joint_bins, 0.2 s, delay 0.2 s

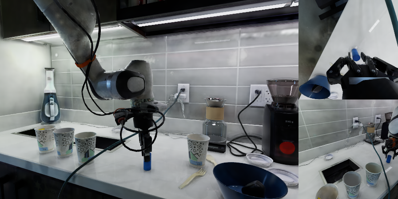R joints 8 15 4 -125 -7 142 38, 561 115 54, 5 -4 -100, 33 94 -2, 42. Camera 254 -402 327, 52 85 -10, 85 -53 0

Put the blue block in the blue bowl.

129 128 128 128 126 127 130 0
